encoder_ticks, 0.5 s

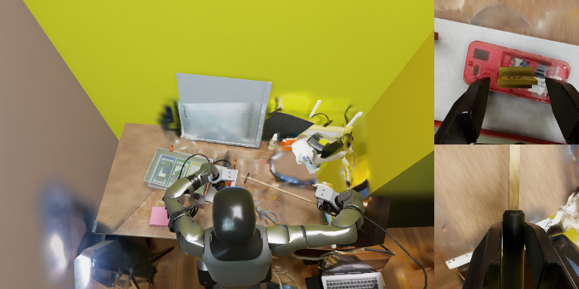R joints 3 -101 32 27 47 -22 60, 158 -379 97, 13 26 -96, 88 -47 -1, 18. L joints -76 40 -75 12 -23 38 -52, 291 28 36, -5 -37 -93, -100 10 2, 54. Camera -143 41 1156, 50 1 -87, -3 -100 -2
2082,902,2409,2351,2588,1797,2735,18,1179,2500,1195,2187,1784,2484,1457,54

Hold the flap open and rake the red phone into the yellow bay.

2082,902,2409,2351,2588,1797,2735,0,1142,2526,1212,2136,1769,2523,1435,55
